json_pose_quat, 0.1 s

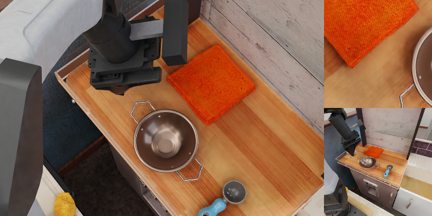R 251 171 65, 24 -22 -94, -66 -76 1, 38. Camera 98 -133 758, 23 30 -93, 78 -62 0
{"arm": {"position": [0.251, 0.171, 0.065], "rotation": [0.063, 0.924, -0.344, 0.156], "gripper": 0.038}}

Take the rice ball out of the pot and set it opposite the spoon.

{"arm": {"position": [0.257, 0.179, 0.032], "rotation": [0.063, 0.911, -0.376, 0.160], "gripper": 0.027}}
